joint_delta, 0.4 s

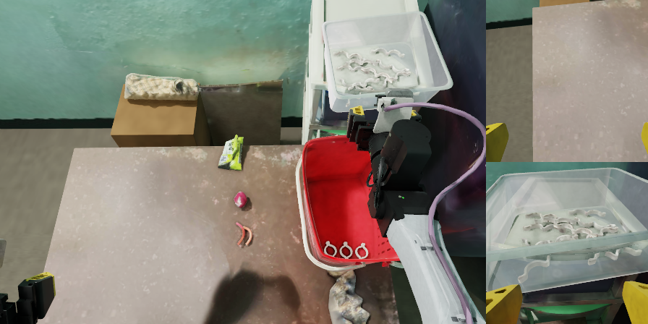R joints -2 106 85 7 8 -6, 572 -291 279, 95 -16 -25, -13 -98 13, 72. L joints 38 66 78 -69 26 34, 250 350 284, 66 -5 -75, -7 -100 1, 94. Camera 153 -1 864, 46 -2 -89, -1 -100 1

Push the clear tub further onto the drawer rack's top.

R500591596483494503501 L500500500500500500501
